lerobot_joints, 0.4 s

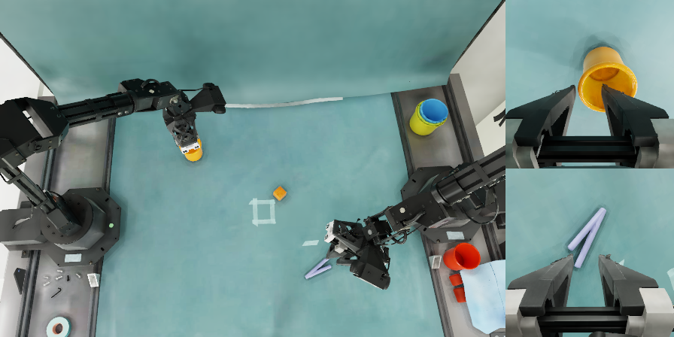R joints 21 -7 58 10 8 -56, -120 -170 58, -21 48 -85, 42 83 36, 25. L joints 39 9 25 -1 57 20, 216 192 74, -3 0 -100, -94 -34 3, 26. Camera -240 20 976, 37 0 -93, -6 -100 -2
{"right_j1.pos": 21.4, "right_j2.pos": -7.4, "right_j3.pos": 57.6, "right_j4.pos": 9.5, "right_j5.pos": 8.4, "right_j6.pos": -55.5, "right_grip.pos": 37, "left_j1.pos": 39.1, "left_j2.pos": 8.7, "left_j3.pos": 25.2, "left_j4.pos": -1.5, "left_j5.pos": 57.1, "left_j6.pos": 20.0, "left_grip.pos": 39}

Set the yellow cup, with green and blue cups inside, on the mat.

{"right_j1.pos": 16.5, "right_j2.pos": -23.9, "right_j3.pos": 52.3, "right_j4.pos": 1.7, "right_j5.pos": 33.7, "right_j6.pos": -51.7, "right_grip.pos": 38, "left_j1.pos": 34.8, "left_j2.pos": 1.6, "left_j3.pos": 19.8, "left_j4.pos": -1.1, "left_j5.pos": 68.3, "left_j6.pos": 15.4, "left_grip.pos": 41}
